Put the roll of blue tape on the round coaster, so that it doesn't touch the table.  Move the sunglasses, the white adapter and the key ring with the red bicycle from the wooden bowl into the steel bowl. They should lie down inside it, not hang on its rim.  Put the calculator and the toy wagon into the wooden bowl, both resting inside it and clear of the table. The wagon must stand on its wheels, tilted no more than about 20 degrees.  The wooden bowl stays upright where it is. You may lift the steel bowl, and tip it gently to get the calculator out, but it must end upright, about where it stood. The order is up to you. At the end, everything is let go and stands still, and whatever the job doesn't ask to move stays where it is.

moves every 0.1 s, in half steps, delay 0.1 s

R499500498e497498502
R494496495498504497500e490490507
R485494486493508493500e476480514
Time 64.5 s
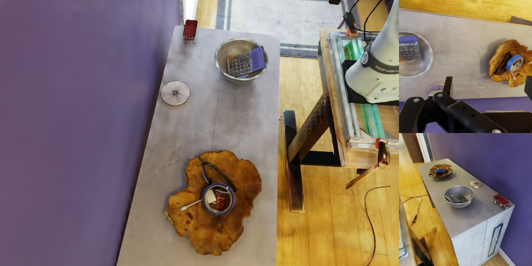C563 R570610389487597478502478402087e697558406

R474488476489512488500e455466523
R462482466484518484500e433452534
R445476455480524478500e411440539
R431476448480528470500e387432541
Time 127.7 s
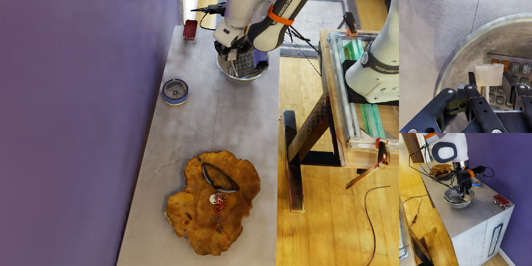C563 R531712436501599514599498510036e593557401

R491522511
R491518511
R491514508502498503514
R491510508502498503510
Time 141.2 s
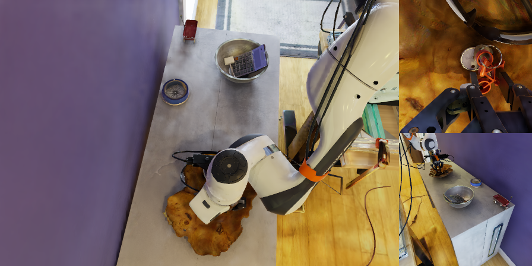C563 R515720297501600499600499495032e593584353

R507362500
R511350524
R514352549
R521384580506500501490
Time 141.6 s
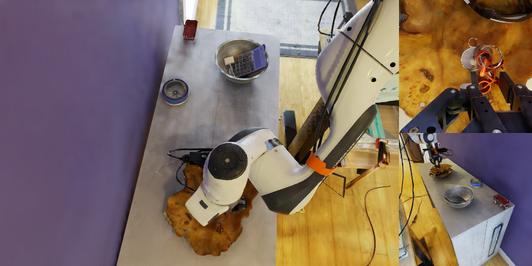C563 R513703294501600496600499495032e596577356

R529416606
R535448622506496501490
R538464629
R537472628501496502490
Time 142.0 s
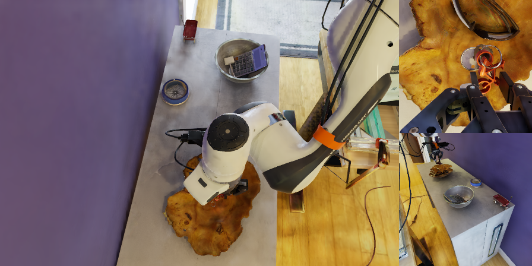C563 R514695304502600497600498495032e599569361

R535472626
R535470622499496503490
R535470619498496504490
R538468615498494504490
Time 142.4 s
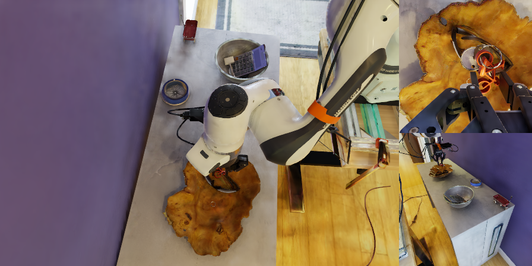C563 R515695321502600497600498497032e600562368

R539470614498496504490
R539470614
R538470612497496502490
R538470612497496502490
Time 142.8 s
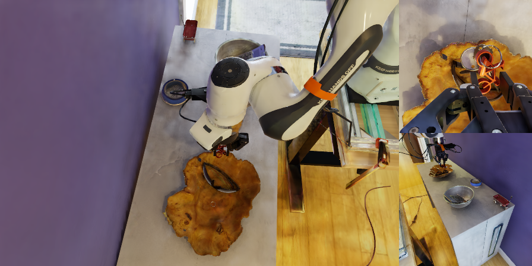C563 R517694336502600497600498499032e602558375

R539470609497496502490
R539472609495496503490
R539472607495496503490
R540472604494498502490
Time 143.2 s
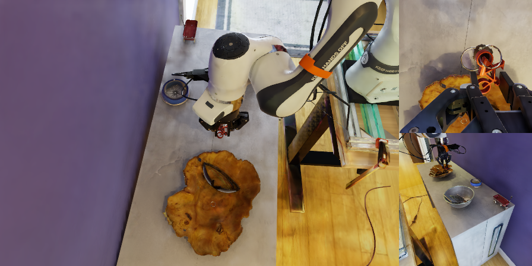C563 R518693351502600497600498502032e604554381

R540472604494498502490
R540472601495498503490
R539474599495498503490
R539474599495498503490
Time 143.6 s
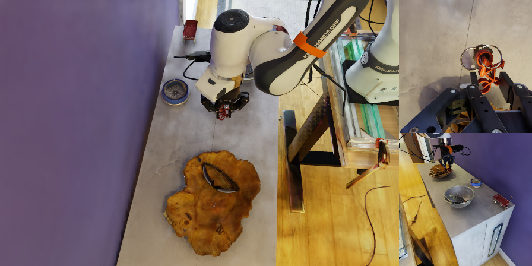C563 R519693365502600496600498503032e605551386

R540476597495496503490
R538476598495496503490
R538476595492498503490
R538476595492498503490
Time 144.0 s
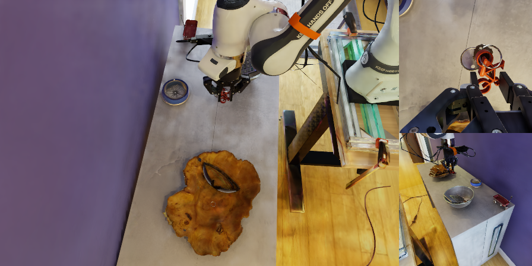C563 R521692379503600495600498505032e607549391

R538476595493498505490
R537476593495498503490
R538476590495498503490
R537478589494496502490
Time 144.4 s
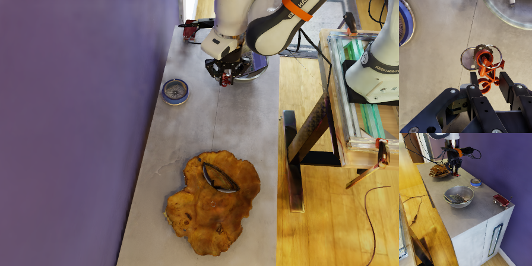C563 R523691396502600494600498507032e608548396

R538478588494496502490
R538478588494496502490
R540478587493498500490
R542478583493498500490
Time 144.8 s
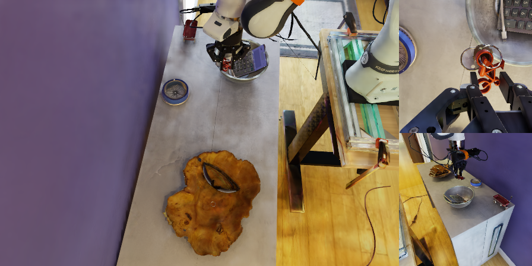C563 R523691409502600494600499509032e609547400

R540480577493498500490
R538480552493498500490
R535492537493498500490
R533500526493498500490
